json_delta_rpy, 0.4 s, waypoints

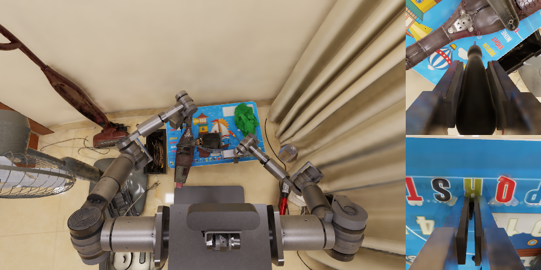R 401 -147 14, 14 1 -99, -11 99 0, 4. L 538 156 219, -4 8 -100, -81 58 8, 17. Camera 56 42 1448, 32 0 -95, -1 -100 0

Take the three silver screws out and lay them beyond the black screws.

{"right": {"position": {"x": 1.5, "y": 1.1, "z": -0.3}, "rotation": {"roll": 0.2, "pitch": -0.2, "yaw": -0.1}, "grip": 0.00}, "left": {"position": {"x": 0.0, "y": 0.2, "z": -0.2}, "grip": 0.00}}
